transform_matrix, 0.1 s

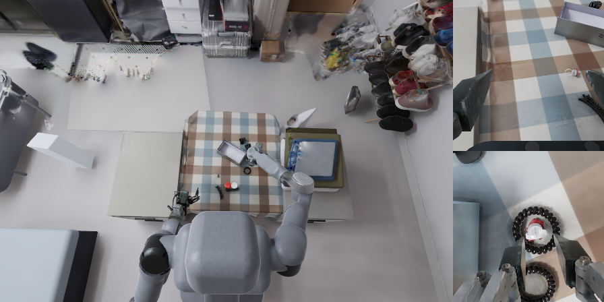R 531 -187 29, 13 -5 -99, -34 -94 1, 32. L 311 201 230, 82 -15 -55, -17 -99 1, 88. Camera 63 1 1528, 34 0 -94, 3 -100 1
right matrix: 0.932 -0.339 0.127 0.531 -0.335 -0.941 -0.051 -0.187 0.137 0.005 -0.991 0.029; gripper: 0.032
left matrix: 0.544 -0.168 0.822 0.311 -0.082 -0.986 -0.147 0.201 0.835 0.013 -0.550 0.230; gripper: 0.088

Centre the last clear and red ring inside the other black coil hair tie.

right matrix: 0.957 -0.251 0.148 0.531 -0.250 -0.968 -0.031 -0.185 0.151 -0.007 -0.989 0.064
